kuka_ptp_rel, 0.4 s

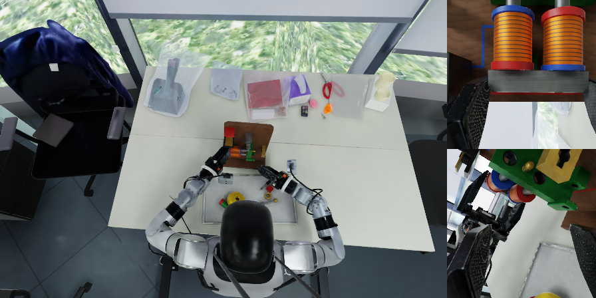R joints -18 -46 7 -13 103 37 12, 299 -69 149, 58 81 -9, 40 -37 -84, 59. L joints -27 49 -30 -16 42 6 -3, 358 59 157, 81 -58 -3, -3 1 -100, 64. Camera -33 51 1038, 41 2 -91, 4 -100 -1

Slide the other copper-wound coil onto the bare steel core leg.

R: PTP_REL {A1 1.59, A2 3.66, A3 0.08, A4 -0.31, A5 -3.84, A6 -2.56, A7 0.82}
R: GRIP(59.7)
L: PTP_REL {A1 0.11, A2 -0.11, A3 -0.06, A4 0.00, A5 0.15, A6 0.07, A7 0.07}
L: GRIP(49.6)
